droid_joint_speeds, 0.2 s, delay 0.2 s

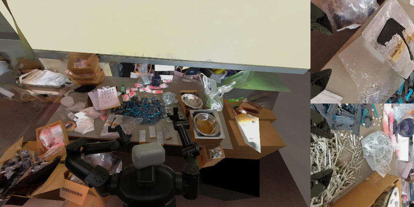R joints -48 -18 29 -56 -41 35 -14, 750 -250 51, 81 0 -59, 0 -100 0, 69. L joints -80 63 -107 -133 132 -29 78, 416 234 91, 41 18 -89, 57 -81 10, 77. Camera -102 -27 1261, 64 -2 -77, 0 -100 2

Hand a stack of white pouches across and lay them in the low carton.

[0.00, 0.00, 0.00, 0.00, 0.00, 0.00, 0.00, 0.24, -0.48, 0.27, -0.30, -0.21, 0.69, -0.26, 0.02, 0.17]
